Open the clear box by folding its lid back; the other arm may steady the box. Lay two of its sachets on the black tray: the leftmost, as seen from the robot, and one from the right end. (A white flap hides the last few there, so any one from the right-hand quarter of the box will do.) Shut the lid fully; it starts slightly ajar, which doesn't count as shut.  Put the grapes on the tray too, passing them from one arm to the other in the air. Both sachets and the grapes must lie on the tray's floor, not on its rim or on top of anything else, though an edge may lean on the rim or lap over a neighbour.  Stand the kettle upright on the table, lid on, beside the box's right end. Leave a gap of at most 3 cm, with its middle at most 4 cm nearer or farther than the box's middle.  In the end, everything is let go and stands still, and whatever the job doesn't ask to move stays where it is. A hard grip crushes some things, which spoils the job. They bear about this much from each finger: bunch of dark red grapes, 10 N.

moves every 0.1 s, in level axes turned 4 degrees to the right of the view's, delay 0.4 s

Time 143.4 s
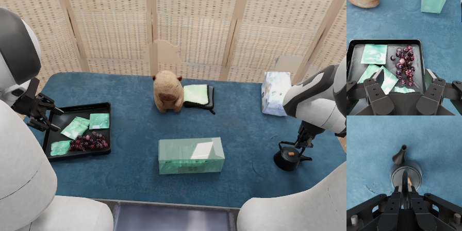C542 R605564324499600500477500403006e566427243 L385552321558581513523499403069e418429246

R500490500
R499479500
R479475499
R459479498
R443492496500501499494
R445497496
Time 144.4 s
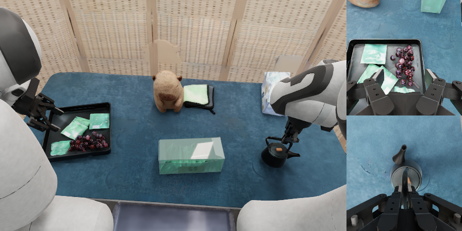C542 R585557322499600500476499403006e560425231 L385552321558581513523499403069e418429246

R455503498501502500494
R462508499
R482513501
R495514503
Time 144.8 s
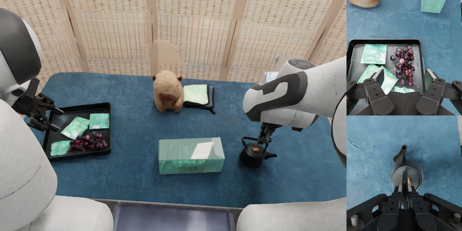C542 R562557320500600500476500403006e557424227 L385552321558581513523499403069e418429246

R503507504
R502500503
R500496503
R500497502
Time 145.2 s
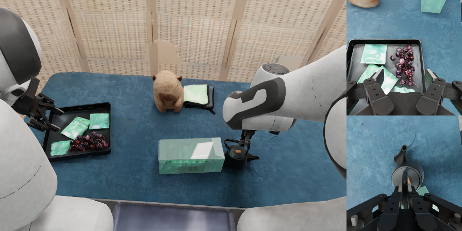C542 R552562319500600500474500403006e555424228 L385552321558581513523499403069e418429246

R500498501
R500498501
hold
hold
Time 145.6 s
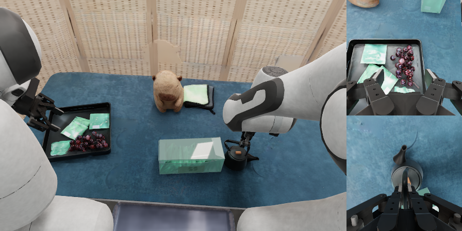C542 R553563319500600500474500403006e555424230 L385552321558581513523499403069e418429246

R501502501
R501505500
R500508501
R500508501
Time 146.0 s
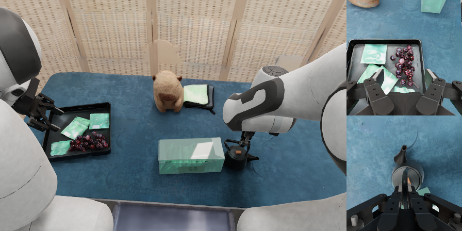C542 R553562319500600500474500403006e555424231 L385552321558581513523499403069e418429246

R500505501
R500503500
R500503500
R500503500
R500503500
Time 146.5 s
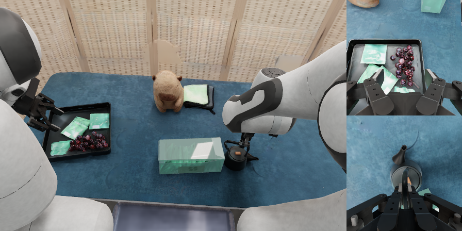C542 R553564320500600500474500403006e555425232 L385552321558581513523499403069e418429246

R500503500
R500500500
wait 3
R500500500500500500532
R500499500500500500532
R500499500500500500529
R500500498500500500520
R500494498500500500511
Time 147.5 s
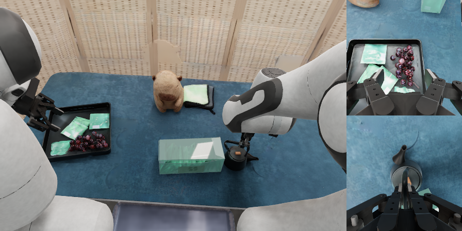C542 R553564320500600500474500403009e555425232 L385552321558581513523499403069e418429246

R500486499
R497469500
R494459501
R489460502
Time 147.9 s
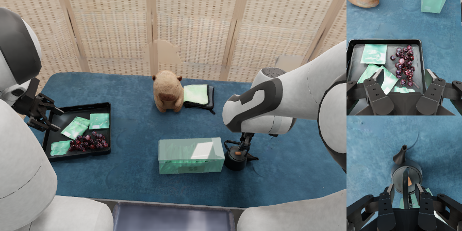C542 R553564320500600501474501403038e555424230 L385552321558581513523499403069e418429246

R487468502
R489482502
R493488501
R497496500
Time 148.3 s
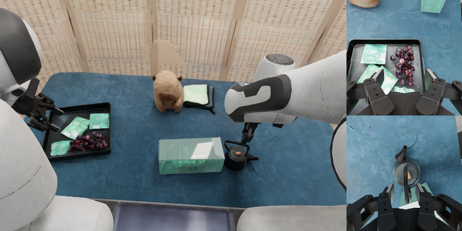C542 R551548321500600502474502403038e555424220 L385552321558581513523499403069e418429246

R498499500
hold
hold
hold
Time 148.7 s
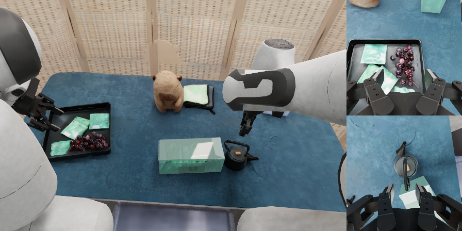C542 R548543321500600501474501403038e555425216 L385552321558581513523499403069e418429246

hold
hold
hold
hold
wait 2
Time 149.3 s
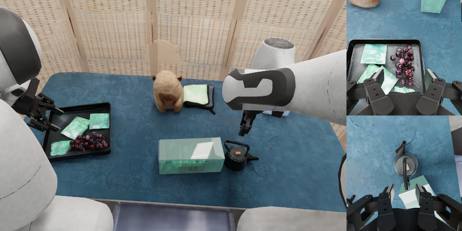C542 R548543321500600501474501403038e555425215 L385552321558581513523499403069e418429246

hold
hold
hold
hold
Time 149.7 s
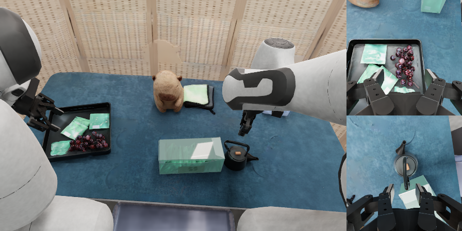C542 R548543321500600501474501403038e555425216 L385552321558581513523499403069e418429246

hold
hold
hold
hold
